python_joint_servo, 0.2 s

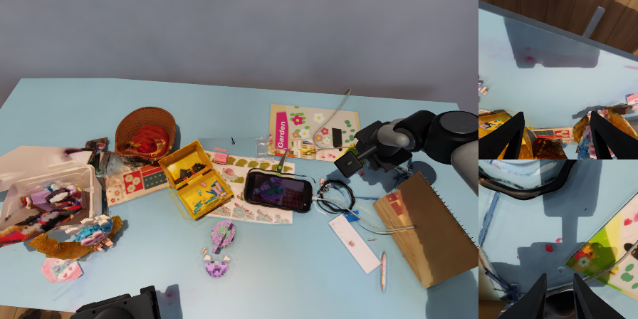R joints -44 23 -33 -51 -55 -18 -69, 578 -274 47, 9 -12 -99, 89 46 3, 23. L joints -80 71 -114 -124 -63 2 -43, 287 215 100, 34 8 -94, -25 97 0, 58. Camera 277 49 597, 49 -2 -87, -2 -100 1
right.servo_j([-0.765, 0.406, -0.579, -0.891, -0.962, -0.317, -1.208])
right.gripper.move(0.023)
left.servo_j([-1.388, 1.244, -1.995, -2.166, -1.094, 0.027, -0.747])
left.gripper.move(0.058)

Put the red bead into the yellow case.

right.servo_j([-0.756, 0.440, -0.620, -0.933, -0.935, -0.330, -1.221])
right.gripper.move(0.024)
left.gripper.move(0.059)
